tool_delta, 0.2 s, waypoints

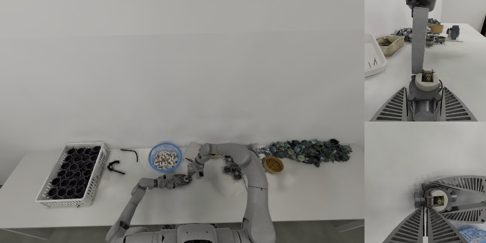R 35 1233 571, -29 96 2, -93 -27 -26, 5. L 1 1267 546, 87 41 26, 29 0 -96, 66. Camera 1299, -1 73 68, 100 2 0

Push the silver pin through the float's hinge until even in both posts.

R489500495501499500501 L498498500500499500491
